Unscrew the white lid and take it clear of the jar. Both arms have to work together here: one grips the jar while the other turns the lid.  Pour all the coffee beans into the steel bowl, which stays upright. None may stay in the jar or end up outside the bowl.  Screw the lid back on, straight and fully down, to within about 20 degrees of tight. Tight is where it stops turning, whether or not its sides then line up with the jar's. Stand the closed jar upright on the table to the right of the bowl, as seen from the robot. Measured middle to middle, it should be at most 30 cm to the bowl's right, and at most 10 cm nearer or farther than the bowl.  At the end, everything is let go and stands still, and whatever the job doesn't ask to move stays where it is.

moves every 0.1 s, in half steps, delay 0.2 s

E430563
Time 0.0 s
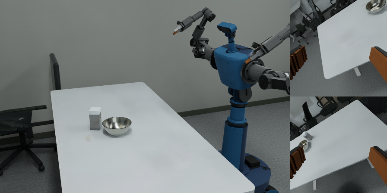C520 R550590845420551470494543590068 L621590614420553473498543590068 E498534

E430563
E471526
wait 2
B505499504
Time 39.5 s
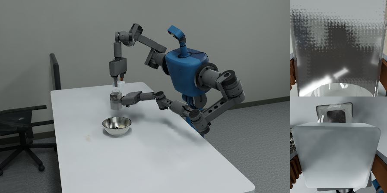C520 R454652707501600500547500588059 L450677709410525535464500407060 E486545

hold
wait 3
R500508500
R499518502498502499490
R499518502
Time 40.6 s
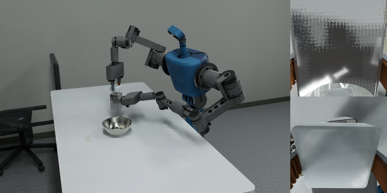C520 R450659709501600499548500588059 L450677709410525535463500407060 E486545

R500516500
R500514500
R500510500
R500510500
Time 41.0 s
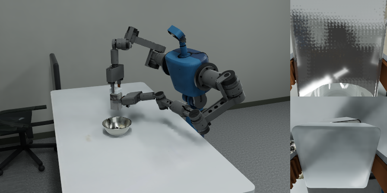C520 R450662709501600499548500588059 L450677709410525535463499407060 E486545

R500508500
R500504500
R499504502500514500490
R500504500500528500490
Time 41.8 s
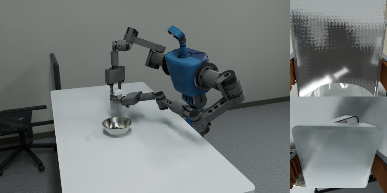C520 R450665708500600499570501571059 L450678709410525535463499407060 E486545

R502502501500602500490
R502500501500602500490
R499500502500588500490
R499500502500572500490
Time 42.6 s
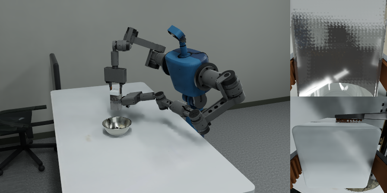C520 R450665708500600499594500465059 L450678709410525535463499407060 E486545

R500500500500500500490
R498498501
R500496500
hold
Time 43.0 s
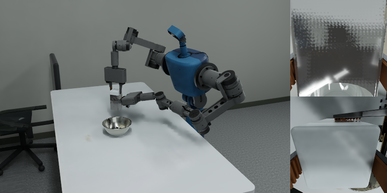C520 R450665708500600499592500460059 L450678709410525535463499407060 E486545

hold
hold
R500500500500504500514
R500500500500504500510
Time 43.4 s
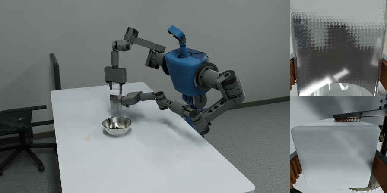C520 R450665708500600499592500460059 L450677709410525536463499407060 E486545

R500500500500502500506
hold
hold
hold
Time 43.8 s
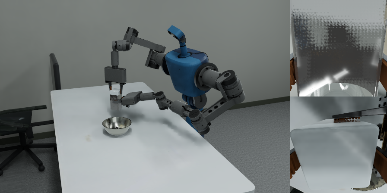C520 R450665708500600499590500456070 L450677709410525535463500407060 E486545

hold
R498488499 L500502500
R500476500 L500504500
R500484500
R500484500 L500506500
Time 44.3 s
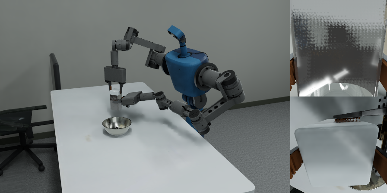C520 R450662709500600499590500457069 L450678709410525535463500407060 E486545

R500476500 L502510501
R500482500 L496516499
R500494500 L493520496
L495524496
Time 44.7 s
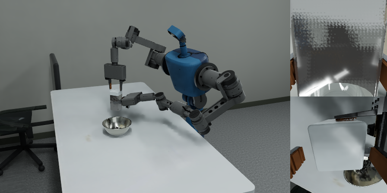C520 R450659709500600499590500457069 L450679709410525535463499407060 E486545

L498524499502502501490
L498524499
L499526498
L501526498
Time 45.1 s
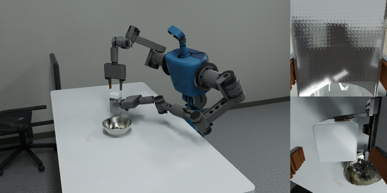C520 R450659709500600499590500457069 L449684709410524537462500407060 E486545

L500526500
L500526500501502498490
L500524500
L500524500
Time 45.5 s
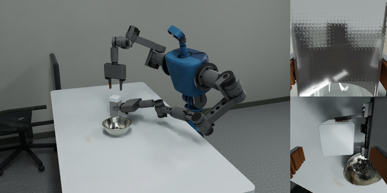C520 R450659709500600499590500457069 L449689708410524536462500407060 E486545

L500526500
L500520500
L500512500
L500506500500502500514
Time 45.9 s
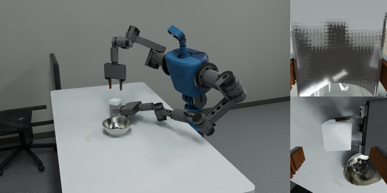C520 R450659709500600499590500457069 L448694708410525537462500407060 E486545

L500502500500502500510
L500500500500500500506
hold
hold
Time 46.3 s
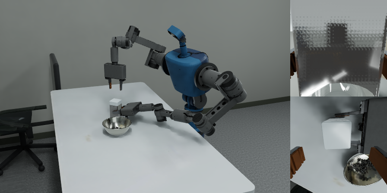C520 R450659709500600499590500457069 L449695709411525538461501408071 E486545

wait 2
R503490505 L516488494
R503478511 L531478486
R503472513 L536476481
R503472513 L536476483
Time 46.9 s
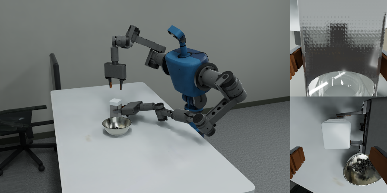C520 R450657709500600499590500457069 L451693708411524538461500408070 E486545

R503472513 L534474482
R503474513 L534474482
R502484507 L520486489
R502496501 L505498495
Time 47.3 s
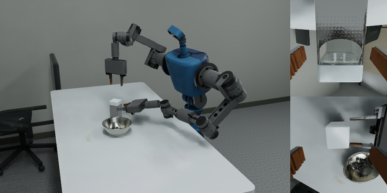C520 R451652712500600500590500457069 L459687705411524538461500408070 E486545

hold
hold
hold
hold
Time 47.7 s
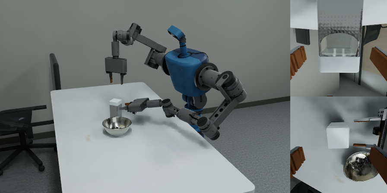C520 R451650712500600499590500457069 L460686704411524538461501408070 E486545

hold
hold
hold
hold
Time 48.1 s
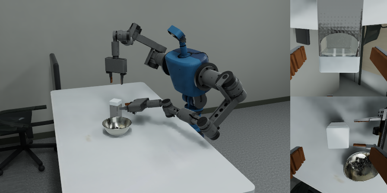C520 R451650712500600499590500457069 L460686704411524538461501408070 E486545

hold
hold
hold
hold
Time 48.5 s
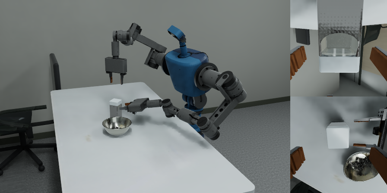C520 R451650712500600499590500457069 L460686704411524538461501408070 E486545

hold
hold
hold
hold
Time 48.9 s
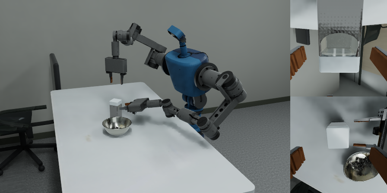C520 R451650712500600499590500457069 L460686704411524538461501408070 E486545

done
